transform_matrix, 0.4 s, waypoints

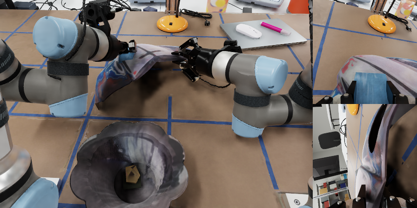R 507 -14 86, 67 66 -34, -33 -15 -93, 22. L 516 145 99, 78 -26 -58, -11 -95 28, 44. Camera -68 11 481, 68 5 -73, 6 -100 -1
right matrix: 0.664 -0.328 0.672 0.507 -0.739 -0.150 0.656 -0.014 -0.114 -0.932 -0.343 0.086; gripper: 0.022
left matrix: 0.622 -0.111 0.775 0.516 0.154 -0.953 -0.260 0.145 0.768 0.281 -0.576 0.099; gripper: 0.044

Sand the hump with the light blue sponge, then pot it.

right matrix: 0.661 -0.337 0.671 0.506 -0.741 -0.152 0.654 -0.015 -0.118 -0.929 -0.350 0.084; gripper: 0.000
left matrix: 0.623 -0.110 0.775 0.509 0.155 -0.953 -0.260 0.153 0.767 0.282 -0.576 0.097; gripper: 0.005
